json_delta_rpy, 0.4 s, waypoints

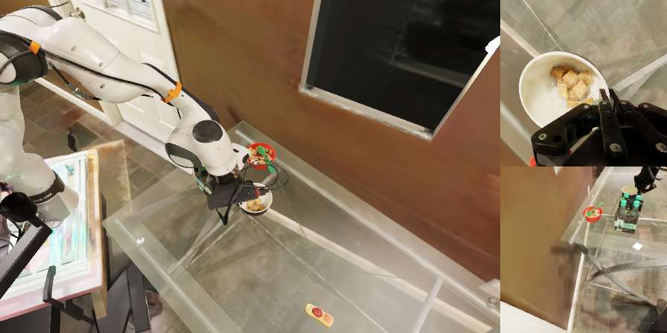R 588 -240 109, 20 -4 -98, -96 17 -21, 6. Camera 448 -731 949, 21 58 -79, 94 -33 1

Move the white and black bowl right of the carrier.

{"arm": {"position": {"x": -98.5, "y": -39.7, "z": 20.2}, "rotation": {"roll": 0.1, "pitch": -0.1, "yaw": -14.1}, "grip": 0.00}}
